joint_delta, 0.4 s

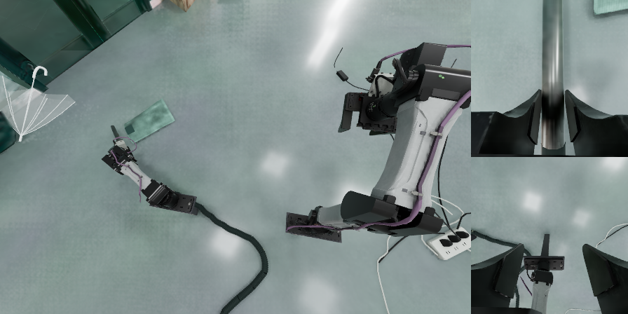R joints -11 86 110 -88 -6 -10, 276 -353 630, 44 2 -90, 0 -100 -2, 87. L joints 65 187 128 25 5 25, 272 895 75, 43 71 -56, 70 -65 -30, 34. Camera -91 -81 1105, 42 17 -89, 18 -98 -10

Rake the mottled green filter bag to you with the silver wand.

L504556550467495510466
